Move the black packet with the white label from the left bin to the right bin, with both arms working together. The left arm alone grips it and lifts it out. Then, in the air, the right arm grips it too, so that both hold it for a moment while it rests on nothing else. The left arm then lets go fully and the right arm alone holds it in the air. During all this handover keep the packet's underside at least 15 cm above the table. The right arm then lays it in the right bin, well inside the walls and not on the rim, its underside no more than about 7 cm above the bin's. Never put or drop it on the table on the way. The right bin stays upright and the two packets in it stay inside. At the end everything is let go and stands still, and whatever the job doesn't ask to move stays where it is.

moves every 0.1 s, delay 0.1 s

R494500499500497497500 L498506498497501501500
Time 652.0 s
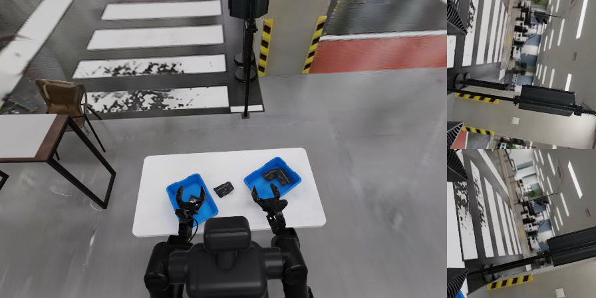C555 R548804402475502597594526524105e573794255 L454794396508489599599486490104e439795247

R489501498499494494500 L497512496495501502500
R482501496499491490500e536492505 L494519493493501503500e470494496
R478500496499489488500e541490508 L493523491491502503500e460492496
R474501495499487487500 L495525490489503504500
R473500495499487486500 L494526490489502504500
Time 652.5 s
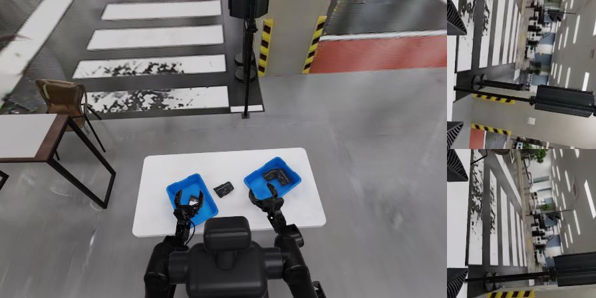C555 R541805400463509592593511536105e584791258 L452803393511502599599488489104e429793245

R474500495499488486500 L491526490490502504500e472490498
R474499495499487487500 L491527490489502504500e470489500
R474499494499487487500 L494527490489503504500
R475499495499487486500 L493526490489502504500
R473499495499487486500 L492527492489502504500
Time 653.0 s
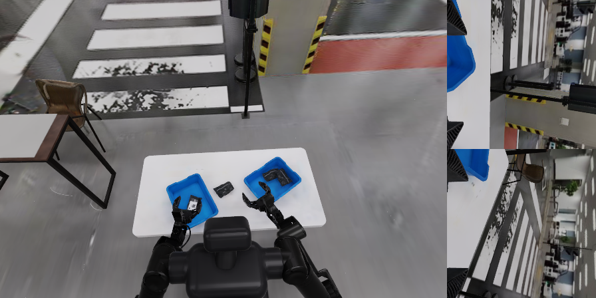C555 R529807397447522582582490556105e596788266 L449817388514523596599492487104e418789244

R474498495499487486500 L493526493490502504500
R473499494499487487500 L495527495490502504500
R474498495499487487500 L496527497489502504500
R479499496499487487500 L496527500489502504500
R485497498500488487500 L496525502490502504500
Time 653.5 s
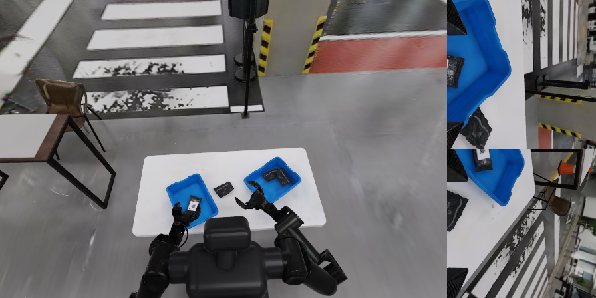C555 R517808394437539567562473574105e604785280 L446833384516544589599495485104e414788246

R492498499500493492500 L497515502494501502500
R492498499500492492500 L499510502494501502500
R492501497499489488500 L499513501491502503500
R491498499500487486500 L500509503491503504500
R490498498499487486500 L499506504491502504500
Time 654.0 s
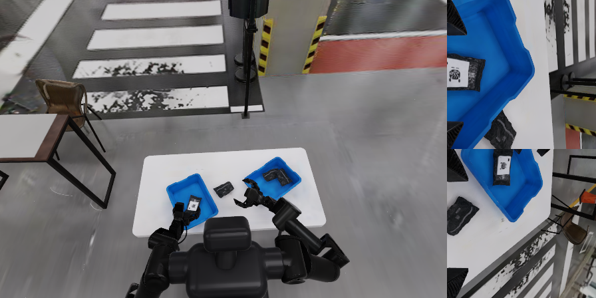C555 R513808393435550557544464582105e609781292 L446841383516557581598497483104e412790252

R491499499499488486500 L499506504491502504500
R491498499500488487500 L499505505491502504500
R494499499500492492500 L500502504495501502500
R496500500500494493500 L500501505496501501500
R496502499499492491500 L501507501492501502500
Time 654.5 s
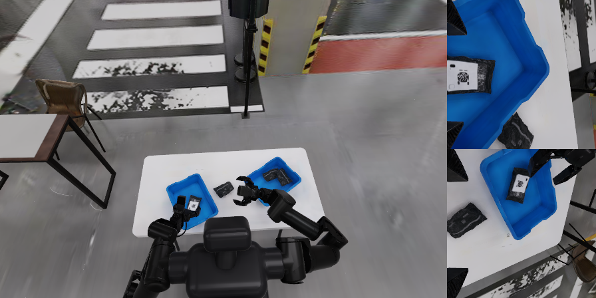C555 R509808391438566543516457589105e610774310 L445846384515571569598499479104e411794264

R495500500499492491500 L500504504493501503500
R496501501499493490500 L501504504494502502500
R494501499499492490500 L501506503493502502500
R495500500500494494500 L501503503496501502500
R498500501 L502499503
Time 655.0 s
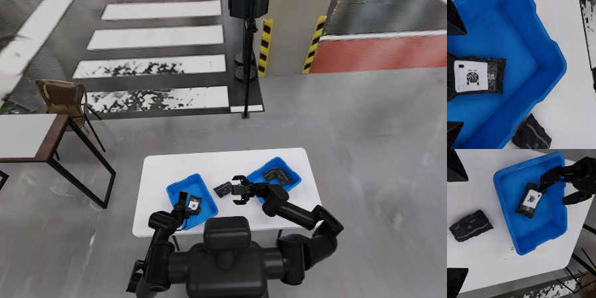C555 R507808390444576534497458590105e608770321 L445849385514580559597500477104e413796274

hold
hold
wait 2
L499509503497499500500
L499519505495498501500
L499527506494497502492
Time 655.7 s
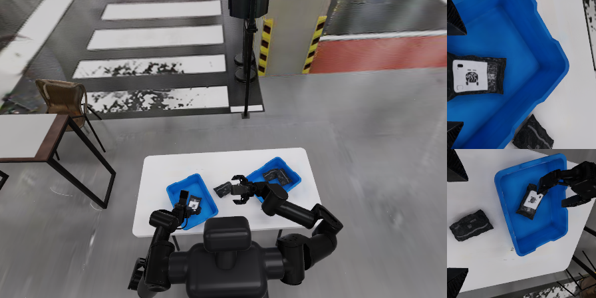C555 R506808391445576533495457590105e607769322 L445851385513581557597500477104e414797277

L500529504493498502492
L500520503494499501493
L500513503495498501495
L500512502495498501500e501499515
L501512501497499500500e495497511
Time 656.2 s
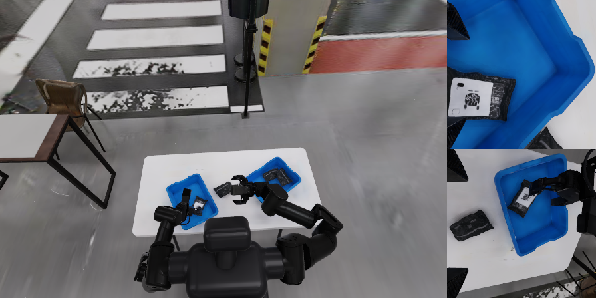C555 R506808391445576533495457590105e607769322 L445862387509587548598500481096e418798284

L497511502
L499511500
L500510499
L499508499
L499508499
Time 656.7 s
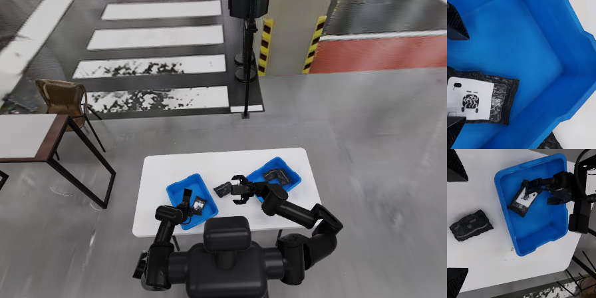C555 R506808391445576533495457590105e607769322 L445867388509588547598500482096e416798286

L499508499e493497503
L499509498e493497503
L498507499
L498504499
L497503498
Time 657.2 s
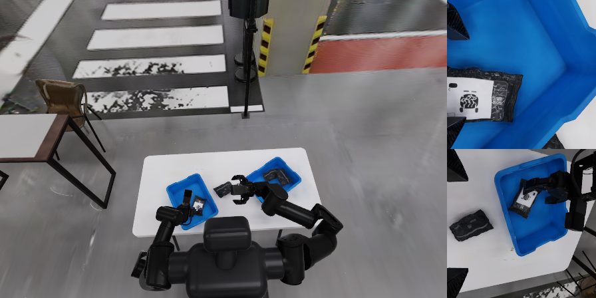C555 R506808391445576533495457590105e607769322 L445870388509588547598499482096e414797286

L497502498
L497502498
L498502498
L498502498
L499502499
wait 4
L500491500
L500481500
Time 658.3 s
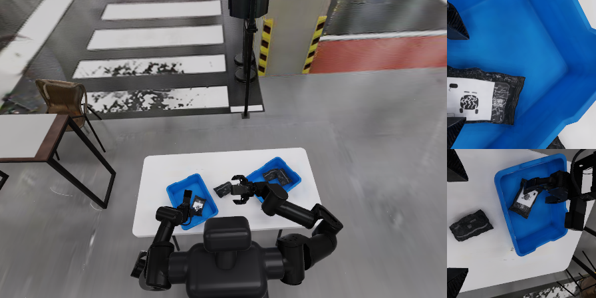C555 R506808391445576533495457590105e607769322 L445870387509588546598500482096e414797286

L506473501
L514470502503502499500
L515479502504503498500e495498499
L511489501504502498500e490496497
L506495500
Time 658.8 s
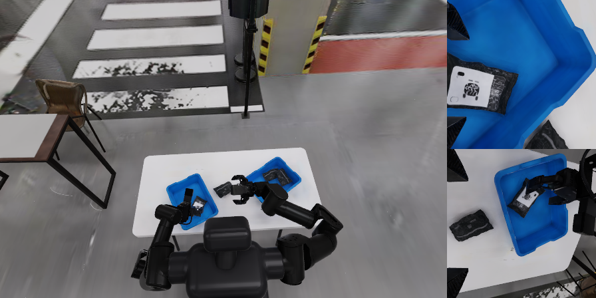C555 R506808391445576533495457590105e607769322 L447861386509588547598501479096e414797286

L509495500502502499500
L510494501503502498500
L509494501503502498500
L506495501
L504495502e495498502
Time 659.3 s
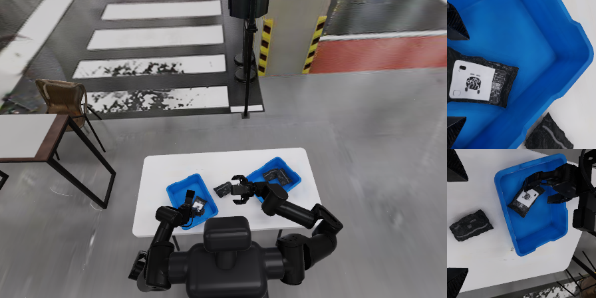C555 R506808391445576533495457590105e607769322 L450861385511586549597501477096e412796284

L503496503e496498503
L502496504
L503495504
L504495504
L503496503
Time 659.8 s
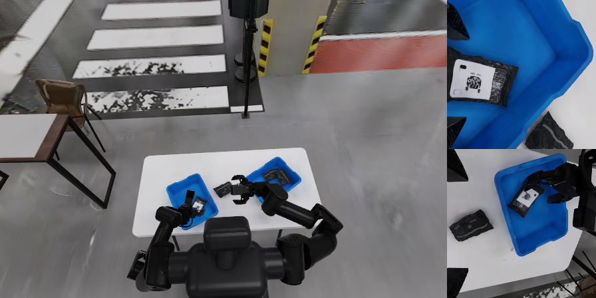C555 R506808391445576533495457590105e607769322 L450861385511586550597501477096e411796284

L502497502
L501499501
hold
hold
hold
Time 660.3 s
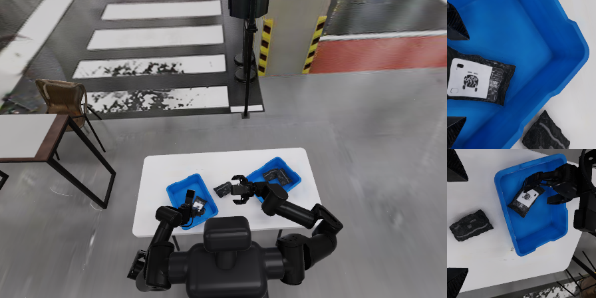C555 R506808391445576533495457590105e607769322 L451860385512586550597500477096e411795284

hold
L500504500500502500500
L500508500500504500500
L498511500500506501500
L499512500500506501500
L498512499499506501500
L499512498499507501500
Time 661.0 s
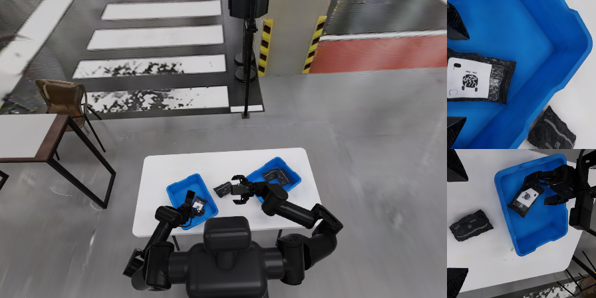C555 R506808391445576533495457590105e607769322 L451864386517585549595500468096e406793286

L498506500500504501500
L499506500
L500507500500501500500
L499508499
L498508499
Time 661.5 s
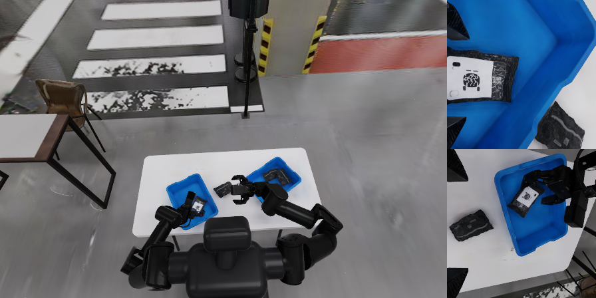C555 R506808391445576533495457590105e607769322 L451867386519586548593500464096e404792287

L499508500
L499507499
L499504499
L500502499
hold
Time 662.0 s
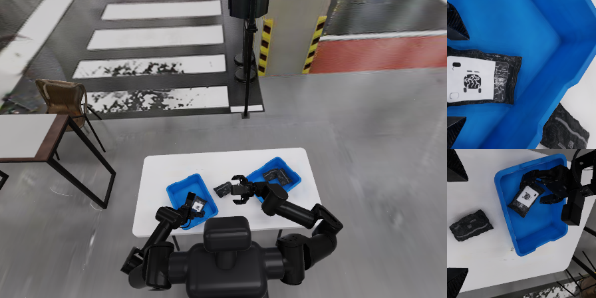C555 R506808391445576533495457590105e607769322 L451870386519586548593500463096e404792287

hold
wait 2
L500501499500500500460
L500501500500500500460
L500501499500500500460
L500500500500501500460
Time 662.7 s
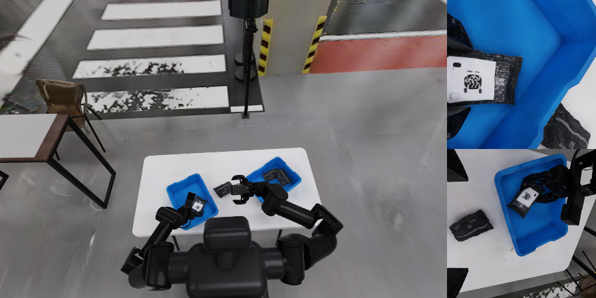C555 R506808391445576533495457590105e607769322 L451870386519586548593500463069e404792287

L500501499500501500460
L499501499500500500460
L499501499500500500460
L499489499501503501490
L500477500502506502490
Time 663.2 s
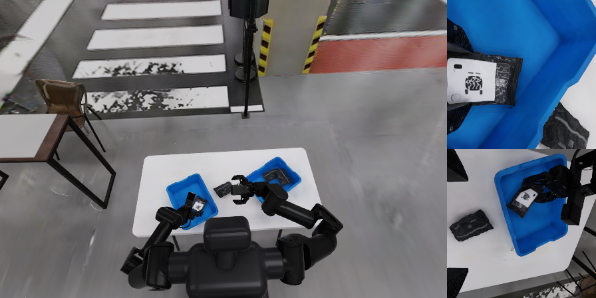C555 R506808391445576533495457590105e607769322 L451870386519586548593500462064e403791287

L504467503504511502490
L505463505506515503490
L509462505507517504490
L514462505507518504490
L519463506508519504490
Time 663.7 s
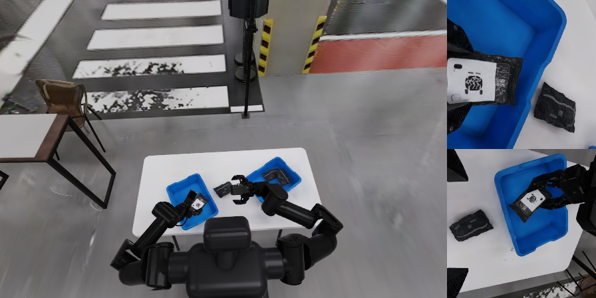C555 R506808391445576533495457590105e607769322 L453855385526584548581509442064e394784291

L522466507508519504490
L527469506507519503490
L529470507507519503490
L529471507507518504490
L530471507507518504490
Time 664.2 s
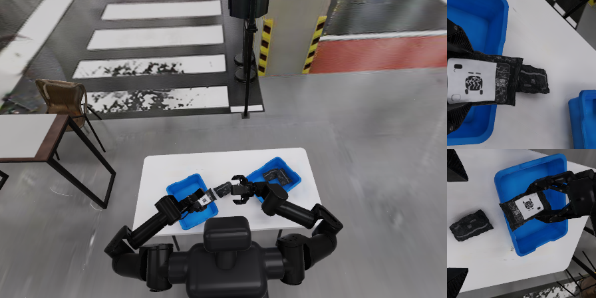C555 R506808391445576533495457590105e607769322 L465840388536581547557522420064e388775301

L530472507507519504490
L529472507508519504490
L528472506508518504490
L529472505507518503490
L527475505506517503490
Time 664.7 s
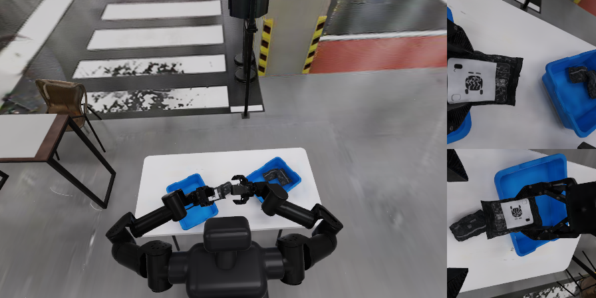C555 R506808391445576533495457590105e607769322 L479827392544579543526535410064e388768313

L524477506506515503490
L518483505504511502490
L514486504503509502490
L507492502502505501490
L503495501
